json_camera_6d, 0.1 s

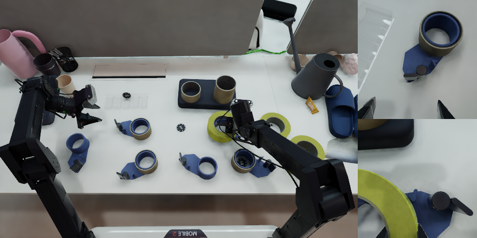R 229 24 891, 8 -6 100, 99 10 -7, 26. L -312 -22 850, 65 20 74, 33 80 -50, 59. Camera 849, -2 -51 -86
{"right": {"position": [0.229, 0.024, 0.891], "rotation": [0.094, -0.993, -0.067, 0.993, 0.099, -0.071], "gripper": 0.026}, "left": {"position": [-0.312, -0.022, 0.850], "rotation": [0.685, -0.573, -0.449, 0.335, 0.796, -0.505], "gripper": 0.059}}

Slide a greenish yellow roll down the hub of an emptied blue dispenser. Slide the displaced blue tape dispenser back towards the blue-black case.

{"right": {"position": [0.229, 0.024, 0.891], "rotation": [0.094, -0.993, -0.067, 0.993, 0.099, -0.071], "gripper": 0.013}, "left": {"position": [-0.311, -0.022, 0.850], "rotation": [0.684, -0.574, -0.450, 0.336, 0.796, -0.504], "gripper": 0.060}}
